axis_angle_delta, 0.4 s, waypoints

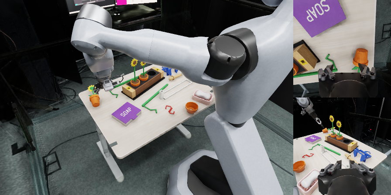R 388 -333 210, 53 72 -45, 80 -59 0, 23. L 592 358 106, 46 -8 -89, 16 99 -1, 77. Camera -252 611 825, 62 -41 -67, -56 -83 -1

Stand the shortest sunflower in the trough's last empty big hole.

right position: 0.0 0.0 0.0; gripper: 2.4
left position: 4.2 6.0 -0.8; rotation: -0.02 0.20 -0.98 4.6; gripper: 7.8
